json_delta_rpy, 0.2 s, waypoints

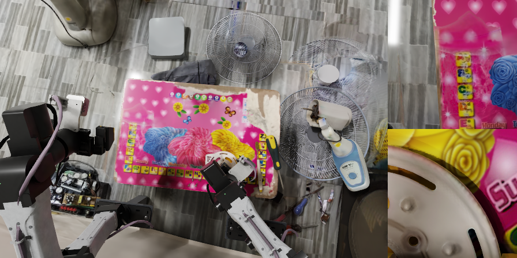R 188 -135 318, 29 -18 -94, -58 -82 -2, 47. L 272 276 609, 44 -3 -90, -3 -100 2, 94. Camera 224 -20 1219, 12 4 -99, 12 -99 -3

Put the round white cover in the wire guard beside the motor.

{"right": {"position": {"x": 1.4, "y": 1.3, "z": 13.7}, "rotation": {"roll": 0.3, "pitch": -0.3, "yaw": 0.0}, "grip": 0.02}, "left": {"position": {"x": 0.0, "y": 0.0, "z": 0.2}, "rotation": {"roll": 0.0, "pitch": -0.1, "yaw": 0.0}}}
